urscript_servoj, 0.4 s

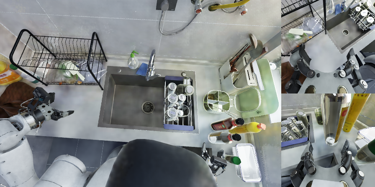R joints -148 -54 99 -122 -52 16 -29, 273 -368 67, 99 -8 -14, -8 -100 0, 97. L joints 123 -65 -165 -129 -4 -40 -81, 250 445 256, 75 -32 -58, -37 -93 3, 121. Camera 185 38 931, 31 9 -95, 28 -96 0
servoj([-2.5886, -0.9423, 1.7299, -2.1300, -0.9134, 0.2739, -0.5006]) # right
rq_move(51) # right
servoj([2.1381, -1.1372, -2.8712, -2.2532, -0.0700, -0.6903, -1.4084]) # left
rq_move(0) # left

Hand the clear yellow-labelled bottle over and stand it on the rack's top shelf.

servoj([-2.5869, -0.9301, 1.7650, -2.1120, -0.8842, 0.2473, -0.4939]) # right
rq_move(52) # right
